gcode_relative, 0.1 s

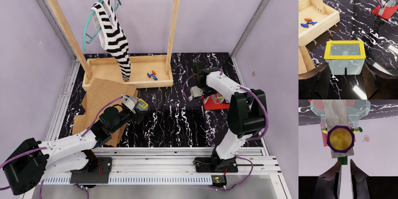R 361 -372 144, 22 -62 -76, 98 17 15, 16. L 246 56 158, 69 -70 -16, -71 -70 0, 54. Camera -118 7 853, 51 2 -86, 0 -100 -2

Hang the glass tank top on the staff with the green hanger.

T1 G91 G1 X0.0 Y0.0 Z0.0 A0.2 B0.1 C0.1 S0.0
T2 G91 G1 X0.0 Y0.0 Z0.0 A0.0 B0.0 C0.0 S13.9
